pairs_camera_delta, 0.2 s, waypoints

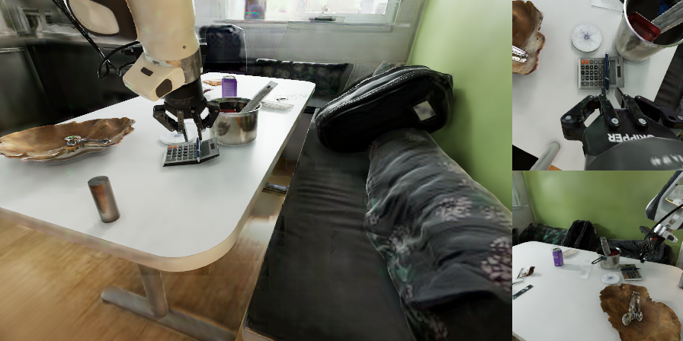R -147 -83 578, -6 55 84, 98 -11 14, 29. Camera 319, 4 -86 -51

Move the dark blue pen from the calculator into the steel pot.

position x=+9 y=+12 z=+14 rotation rx=+1.3 ry=+1.2 rz=+0.3 grip=+1
